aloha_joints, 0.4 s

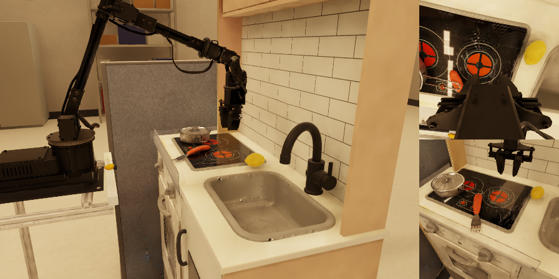R joints -2 24 -2 3 67 -13, 370 -11 89, -1 1 -100, 16 -99 -1, 27. Camera 74 -732 287, 30 91 -29, 95 -32 0
[-0.033, 0.412, -0.030, 0.050, 1.174, -0.230, 0.48]

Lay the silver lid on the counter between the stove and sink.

[0.111, 0.369, 0.037, 0.053, 1.144, -0.226, 0.46]
